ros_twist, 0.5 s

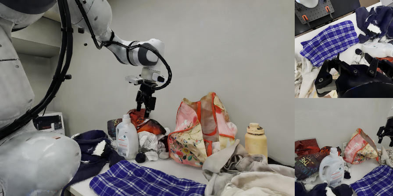R 450 42 339, -5 29 -96, 43 87 24, 88. Camera -86 -396 432, 80 60 -2, 60 -80 -5

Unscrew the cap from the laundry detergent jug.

twist: {linear: {x: 0.223, y: 0.100, z: -0.008}, angular: {x: -0.14, y: 0.35, z: -0.90}}
gripper: {position: 0.088}
